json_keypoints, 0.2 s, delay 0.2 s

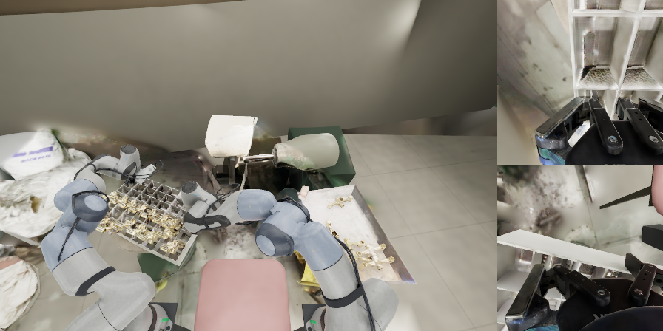R 440 231 544, -5 3 -100, -99 10 5, 88. L 723 674 542, 8 29 -95, -93 37 3, 24. Camera -77 -28 1672, 64 0 -77, 1 -100 1
{"right": {"points": [445.6, 228.2, 663.8, 493.3, 226.0, 541.2, 386.0, 236.7, 546.8]}, "left": {"points": [713.0, 638.6, 656.6, 702.5, 682.1, 543.1, 743.3, 665.8, 541.6]}}

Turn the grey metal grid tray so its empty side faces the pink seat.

{"right": {"points": [423.2, 244.8, 681.2, 466.6, 240.6, 557.0, 361.5, 263.5, 566.5]}, "left": {"points": [735.8, 625.7, 669.6, 736.7, 668.1, 555.3, 776.3, 650.7, 557.3]}}
